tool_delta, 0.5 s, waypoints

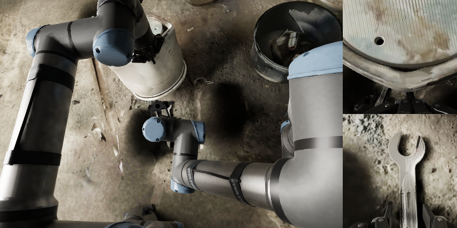R -176 829 204, -5 96 29, 98 0 18, 46. L -177 551 368, -2 100 3, 83 0 55, 0. Camera 847, -19 94 28, 98 19 0

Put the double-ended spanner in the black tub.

R499501502500500500460 L503498499500501500500
